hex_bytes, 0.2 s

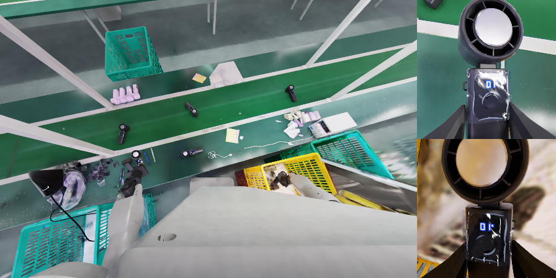R 631 1086 2, 3 100 0, 57 -2 -82, 40. L -419 751 84, -30 73 62, 90 0 44, 40. Base. Camera 918, 1 94 33, 100 -1 0

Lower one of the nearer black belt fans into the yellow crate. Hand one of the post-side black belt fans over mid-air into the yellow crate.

7EB7EC8EC80C7F97FAFFF800800800800800800FFF800800800
